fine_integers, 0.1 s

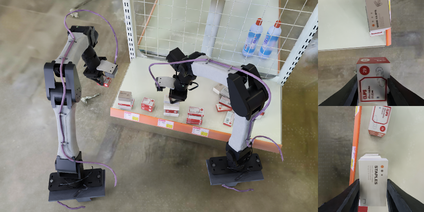R 286 -96 116, 7 27 -96, 98 -22 0, 36. L 395 196 139, -12 -23 -97, -92 39 2, 34. Camera -377 32 1050, 56 -6 -83, -10 -99 0
28649,-9601,11564,-22997,-18432,-3360,3572,39537,19562,13870,16026,-24242,1922,3436

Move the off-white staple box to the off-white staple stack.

28383,-9813,10308,-23242,-18426,-2841,0,39537,19564,13868,16034,-24253,1902,0
